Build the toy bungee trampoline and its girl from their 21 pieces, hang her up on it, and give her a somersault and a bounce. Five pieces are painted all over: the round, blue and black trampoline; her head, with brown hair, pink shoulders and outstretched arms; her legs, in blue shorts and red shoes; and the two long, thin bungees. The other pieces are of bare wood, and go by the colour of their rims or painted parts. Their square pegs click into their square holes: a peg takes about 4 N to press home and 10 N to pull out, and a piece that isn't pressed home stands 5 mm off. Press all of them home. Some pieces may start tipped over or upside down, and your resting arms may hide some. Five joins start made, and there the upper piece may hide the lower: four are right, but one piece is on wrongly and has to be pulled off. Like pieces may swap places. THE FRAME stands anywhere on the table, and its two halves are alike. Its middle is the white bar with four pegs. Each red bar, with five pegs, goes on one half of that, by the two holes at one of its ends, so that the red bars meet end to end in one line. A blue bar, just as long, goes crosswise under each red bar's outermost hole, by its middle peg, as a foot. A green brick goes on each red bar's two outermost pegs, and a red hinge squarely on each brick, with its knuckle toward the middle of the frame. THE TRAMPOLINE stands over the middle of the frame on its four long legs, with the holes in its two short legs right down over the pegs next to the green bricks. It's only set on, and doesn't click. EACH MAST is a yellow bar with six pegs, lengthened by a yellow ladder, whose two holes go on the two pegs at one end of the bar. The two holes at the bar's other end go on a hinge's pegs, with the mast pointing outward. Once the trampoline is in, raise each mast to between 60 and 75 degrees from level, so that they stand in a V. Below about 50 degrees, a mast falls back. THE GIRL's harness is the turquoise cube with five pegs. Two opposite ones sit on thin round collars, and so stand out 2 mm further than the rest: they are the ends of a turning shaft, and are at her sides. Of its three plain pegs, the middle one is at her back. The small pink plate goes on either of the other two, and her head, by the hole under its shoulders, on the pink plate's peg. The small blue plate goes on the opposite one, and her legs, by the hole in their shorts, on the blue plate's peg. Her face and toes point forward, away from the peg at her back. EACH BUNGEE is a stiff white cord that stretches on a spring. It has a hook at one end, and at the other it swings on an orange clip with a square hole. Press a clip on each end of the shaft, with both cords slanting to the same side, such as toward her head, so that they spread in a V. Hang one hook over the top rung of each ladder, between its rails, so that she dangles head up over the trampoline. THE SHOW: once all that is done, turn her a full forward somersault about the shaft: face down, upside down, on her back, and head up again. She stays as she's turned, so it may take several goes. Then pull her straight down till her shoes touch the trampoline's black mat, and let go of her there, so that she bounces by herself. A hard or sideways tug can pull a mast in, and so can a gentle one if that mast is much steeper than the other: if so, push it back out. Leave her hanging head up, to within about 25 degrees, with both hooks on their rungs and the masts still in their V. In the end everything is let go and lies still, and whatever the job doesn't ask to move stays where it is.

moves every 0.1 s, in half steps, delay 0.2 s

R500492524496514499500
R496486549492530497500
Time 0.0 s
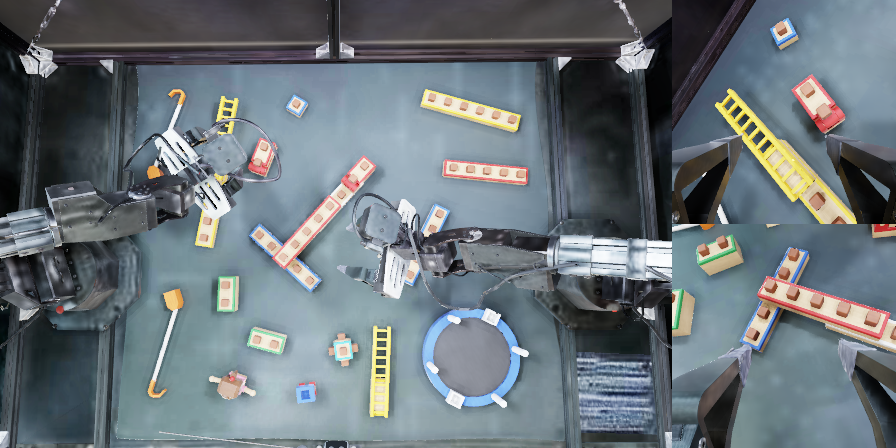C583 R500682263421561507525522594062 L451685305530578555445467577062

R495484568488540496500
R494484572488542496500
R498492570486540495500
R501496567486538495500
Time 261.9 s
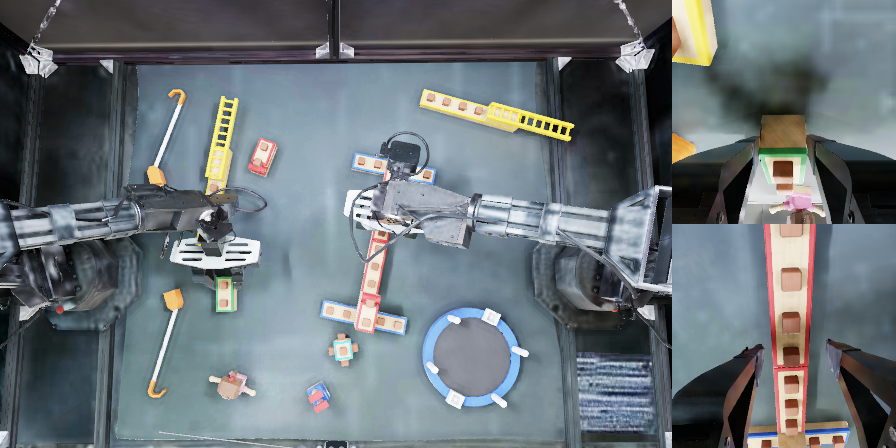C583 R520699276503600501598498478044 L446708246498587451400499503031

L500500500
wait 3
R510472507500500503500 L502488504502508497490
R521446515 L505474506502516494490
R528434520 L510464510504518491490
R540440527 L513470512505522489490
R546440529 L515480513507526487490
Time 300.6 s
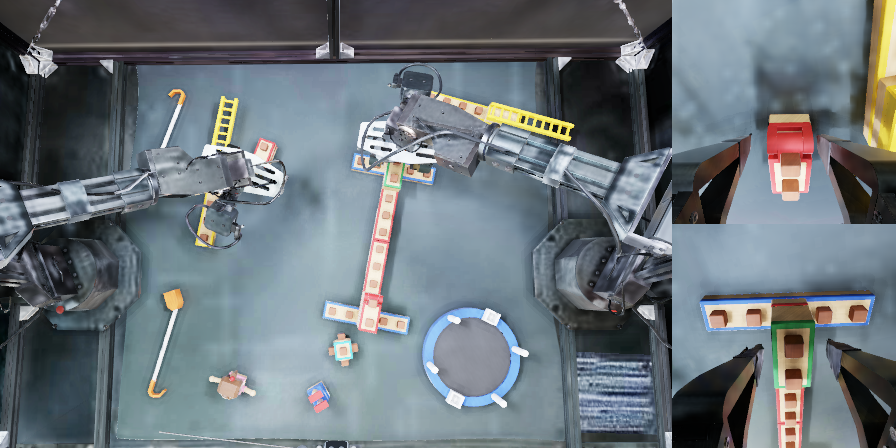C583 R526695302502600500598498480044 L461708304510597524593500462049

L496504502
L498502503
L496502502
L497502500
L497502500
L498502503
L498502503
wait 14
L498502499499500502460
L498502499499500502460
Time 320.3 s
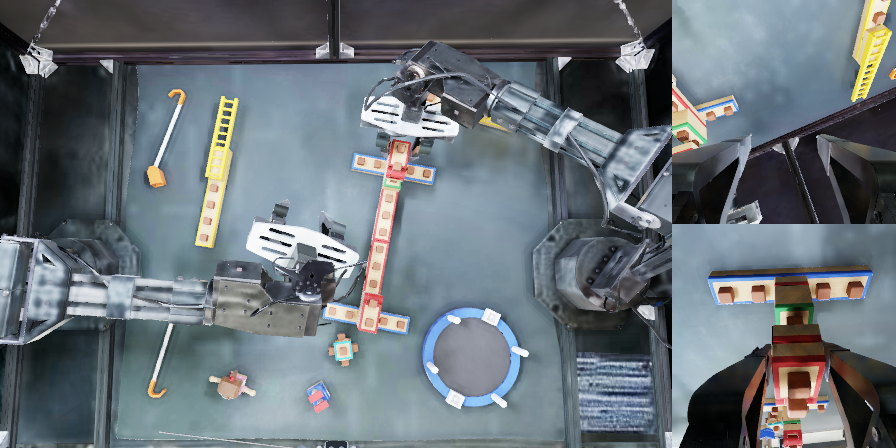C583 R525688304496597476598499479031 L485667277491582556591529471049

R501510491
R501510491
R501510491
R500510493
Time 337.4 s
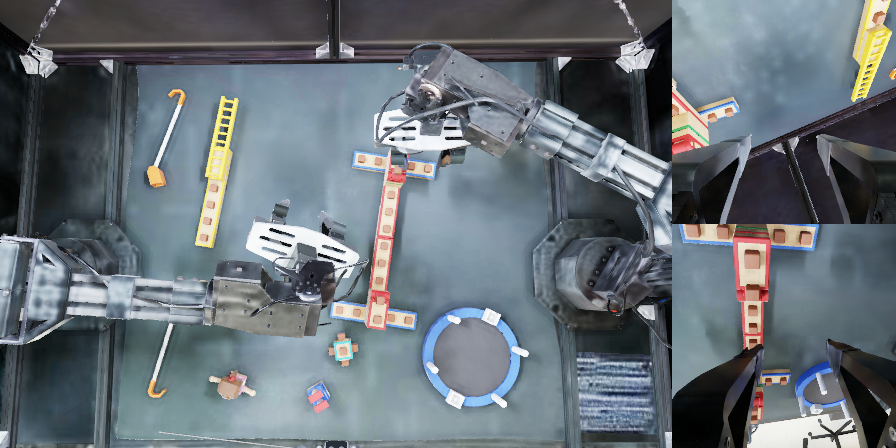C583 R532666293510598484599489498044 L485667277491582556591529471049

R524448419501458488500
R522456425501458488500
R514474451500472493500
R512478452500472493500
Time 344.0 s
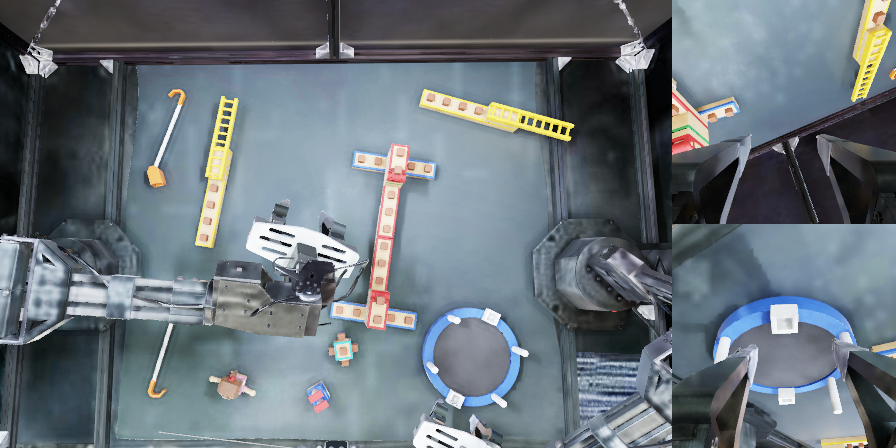C583 R547694194511597523411499545053 L485667277491582556591529471049

R507506500
R506506499
R506506499
R506506499
R506506499
R506506499
R504504501
R503502500
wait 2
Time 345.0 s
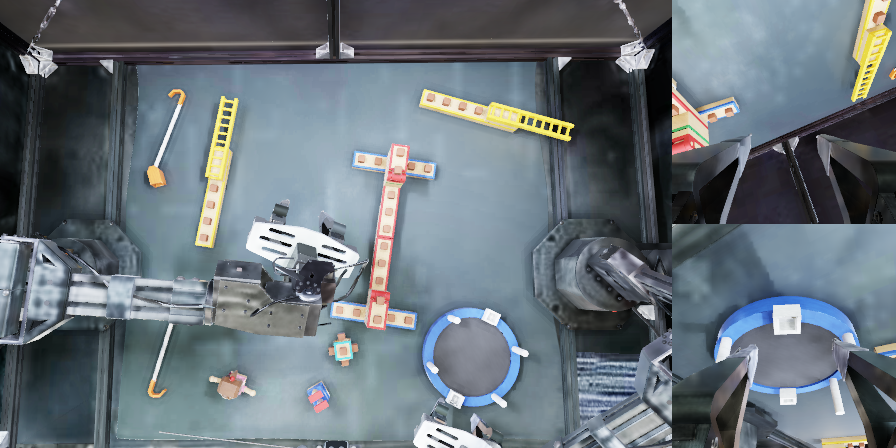C583 R547694194512596524411500545053 L485667277491582556591529471049

R506518499500498500500
R511530498500494500500
R514538498500494500500
R507522497
R503520502
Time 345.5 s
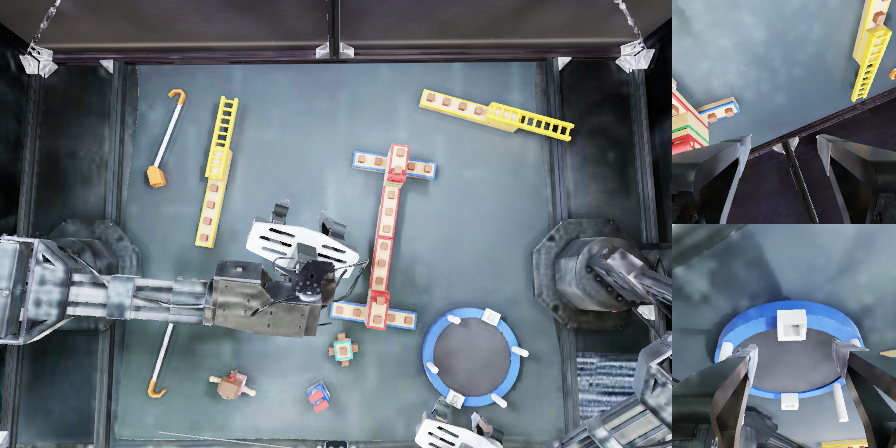C583 R549698194512596524410500544053 L485667277491582556591529471049

R501520506
R501522506
R500518507
R500518507
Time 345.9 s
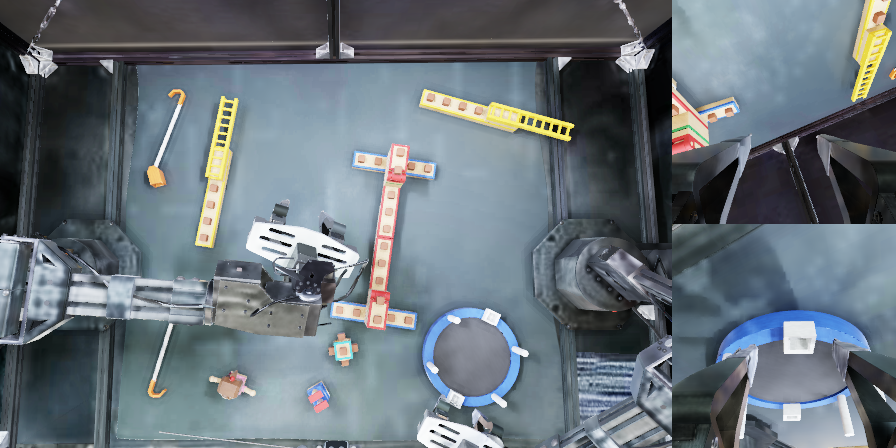C583 R550701194512596524410500543053 L485667277491582556591529471049

R500518507
R500518507
R498512506
R496506505
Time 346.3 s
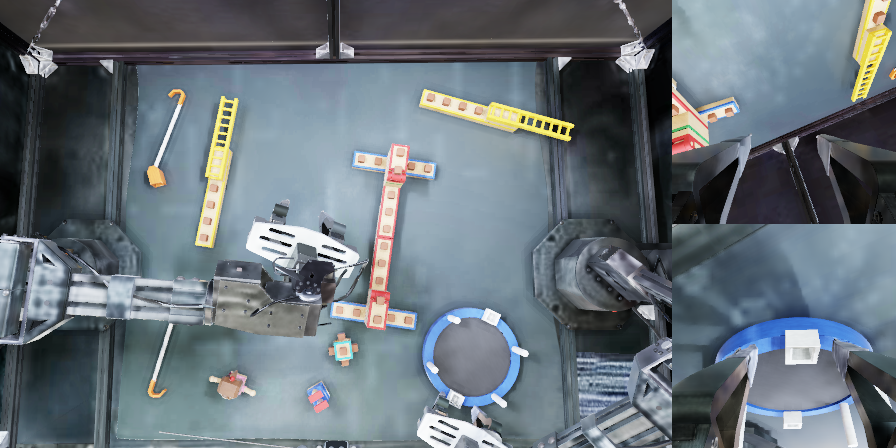C583 R550704194512596524409500542053 L485667277491582556591529471049

R496504505
R496502505
R496502505
R496502505
R496502505
R496500505
R496500505
R498502503
hold
hold
R498500503
R498500503
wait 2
R499500502502500501460
R499500502500500500460
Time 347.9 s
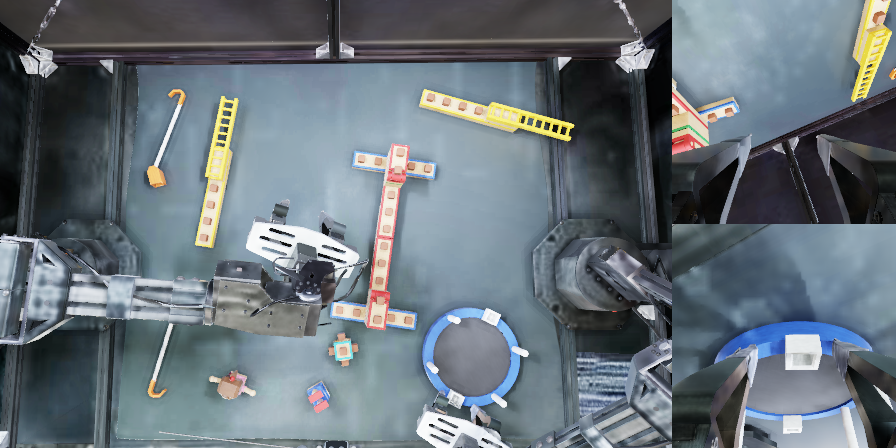C583 R550705195511596524409500542053 L485667277491582556591529471049

R500500503500500500460
R500500500500500500477
R500500500500502500477
R500500500500500500477
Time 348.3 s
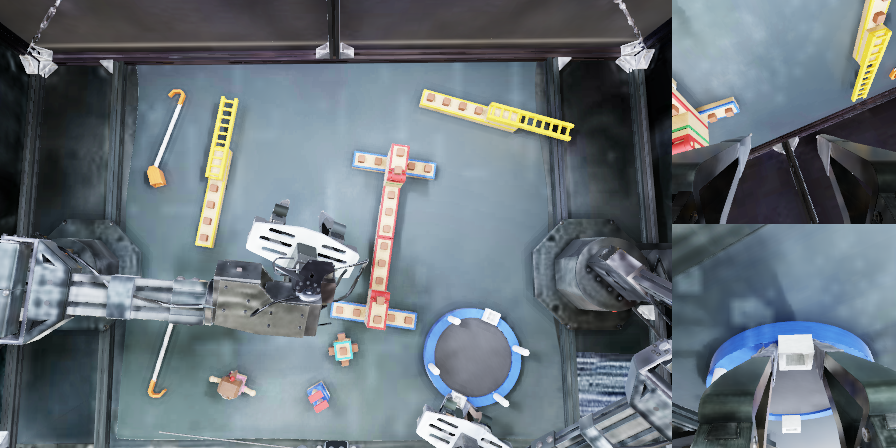C583 R550705195511596524409500542023 L485667277491582556591529471049

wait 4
L487510501492486501500
L473518500484472501500
L464528501482462501500
L462534502480460503500
L464536496480458503500
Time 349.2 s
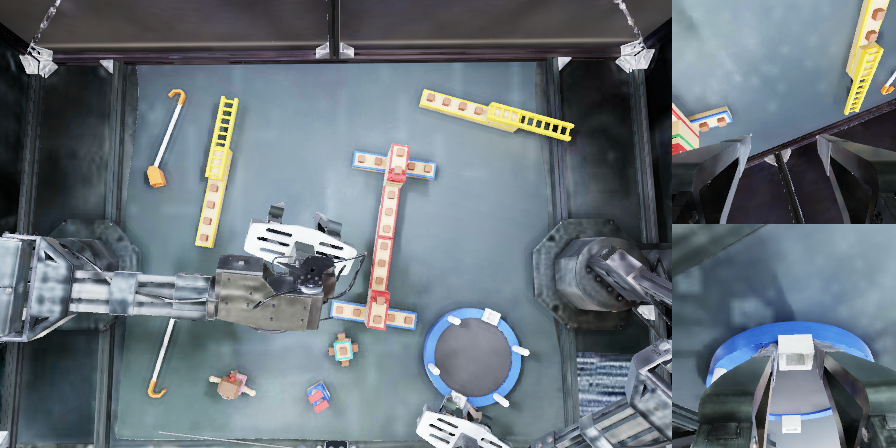C583 R550705195511596524409500542023 L482669277485585550593529479049

L461538492479458505500
L461538489481460506500
L462538487481460506500
L461538486481460509500
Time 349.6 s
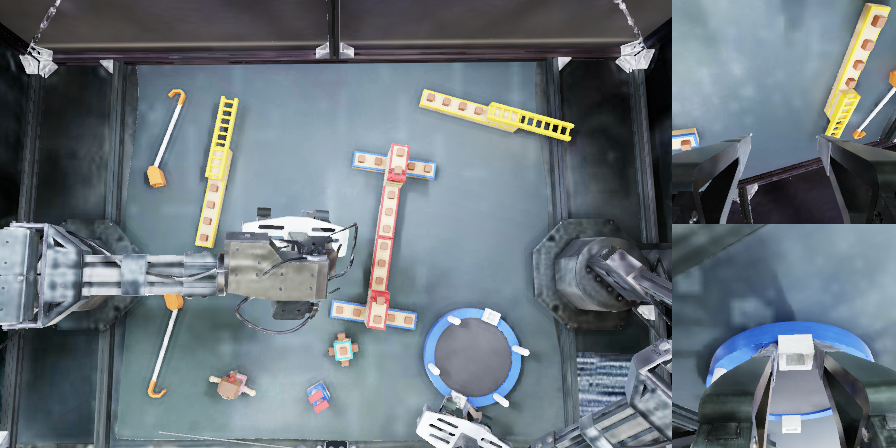C583 R550705195511596524409500542023 L477674276475589538596529497049

L460536483481458509500
R495470504500504503490 L465530484484462508500
R489440505501506506490 L470524483486468509500
R482418504501508508490 L475520484487472508500
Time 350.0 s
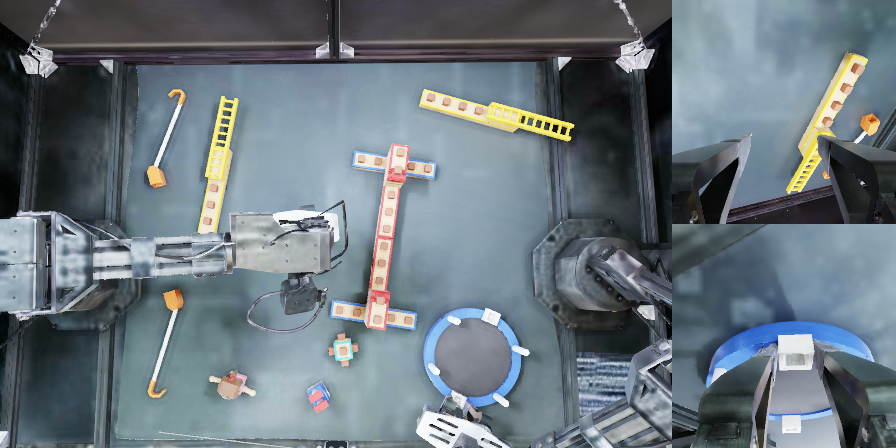C583 R550705195511596525409500542023 L470681274464591519592533519049

R467412508502514514490 L475520484487470508500
R457412515505520521490 L475518484487468508500
R457426515505520521490 L476516485489472509500
R451428519505524524490 L476516482487468511500
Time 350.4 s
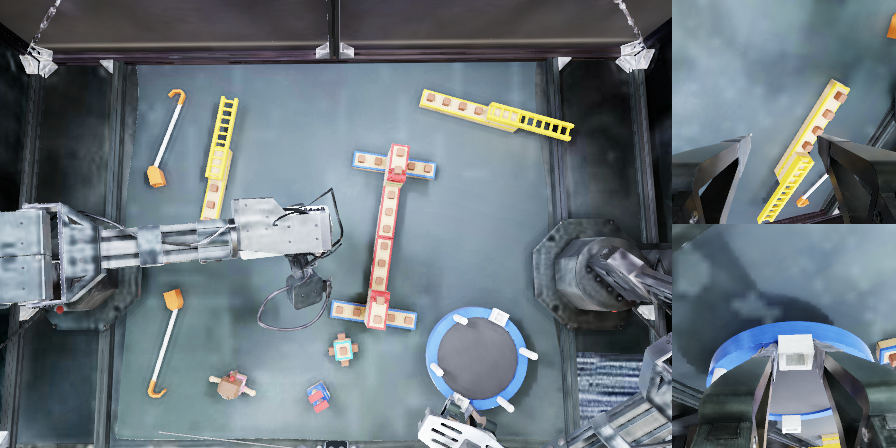C583 R548695197509596528412495547023 L466684271458591505586538533049

R446428523507528527490 L472518477485464511500
R458444517505520521490 L480512483489474509500
R459448519505520521490 L480510483489472509500
R452442522504524525490 L479510478486468512500
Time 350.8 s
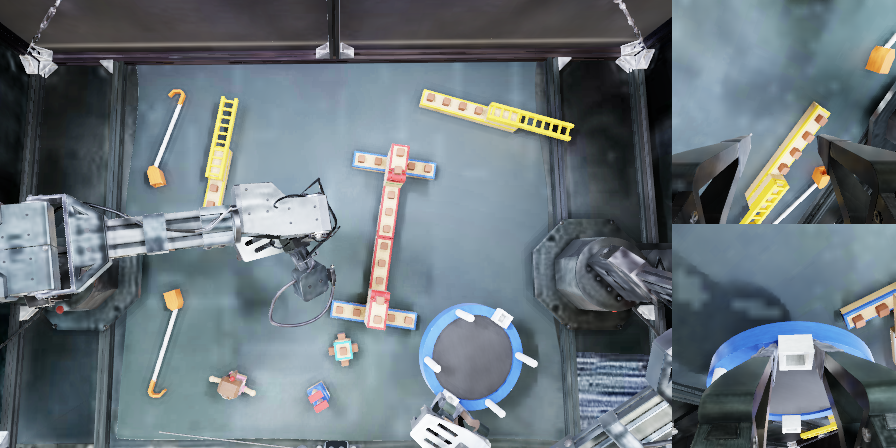C583 R541685201502595532421482558023 L463687268454588491577545545049

R446438527506530529490 L477510474484462515500
R445436532506532532490 L479510475484460515500
R448438531506532532490 L480508473484460515500
R449438532506532532490 L483506473483460517500
